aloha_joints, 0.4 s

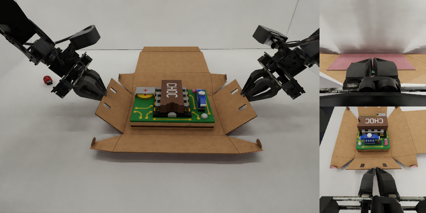R joints -11 22 43 58 49 -148, 291 -207 51, 1 67 -75, 100 -3 -1, 0. L joints -1 22 43 -66 47 145, 293 150 52, 0 -66 -75, 100 -1 1, 0. Camera -110 -3 320, 80 2 -60, 2 -100 -1
[-0.024, 0.388, 0.757, -1.157, 0.815, 2.536, 0.00, -0.193, 0.390, 0.759, 1.021, 0.863, -2.581, 0.00]

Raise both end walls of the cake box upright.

[-0.170, 0.335, 0.739, -1.209, 0.785, 2.420, 0.00, -0.035, 0.317, 0.774, 1.084, 0.840, -2.475, 0.00]
